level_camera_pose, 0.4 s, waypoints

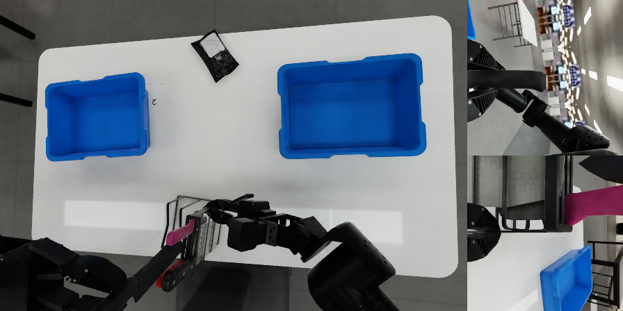R -160 602 -101, -87 48 9, 10 0 99, 2. L -199 287 -159, 99 1 -12, -12 13 -98, 26. Camera 702, -18 98 4, 98 18 0
R460650225413548509510500599002 L450572210599501488488513402026

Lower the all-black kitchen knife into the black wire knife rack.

R460650225413548509511500599000 L450574210599501488488513402000
